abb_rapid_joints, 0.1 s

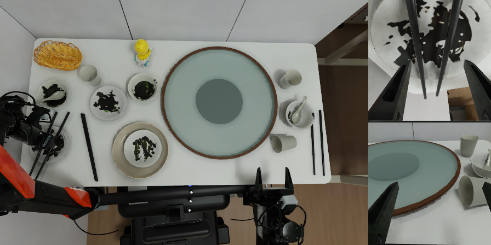R joints -2 -1 -2 2 3 2, 113 -330 115, 100 0 2, 0 -100 -3, 90. L joints 25 110 -76 64 7 46, 214 465 56, -16 6 -98, -33 -94 0, 58. Camera 150 7 853, 17 -5 -98, -1 -100 5
T_ROB_R: MoveAbsJ [-1.6,-1.5,-1.7,2.2,2.8,2.0], vmax, fine, tool0;
T_ROB_R: g_MoveTo 89.6;
T_ROB_L: MoveAbsJ [24.9,109.6,-75.7,64.3,7.0,45.8], vmax, fine, tool0;
T_ROB_L: g_MoveTo 57.7;

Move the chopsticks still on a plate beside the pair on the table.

T_ROB_L: MoveAbsJ [26.4,109.1,-71.6,60.5,7.1,46.6], vmax, fine, tool0;
T_ROB_L: g_MoveTo 58.7;
